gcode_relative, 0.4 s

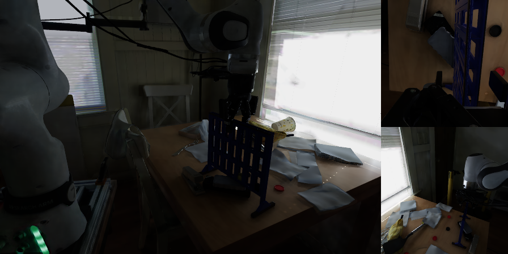R 498 147 223, -2 0 -100, 91 41 -2, 63. Camera 249 -455 448, 16 93 -33, 99 -17 0

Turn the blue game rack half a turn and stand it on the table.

G91 G1 X0.0 Y0.5 Z0.0 A-0.2 B0.2 C0.0 S2.9
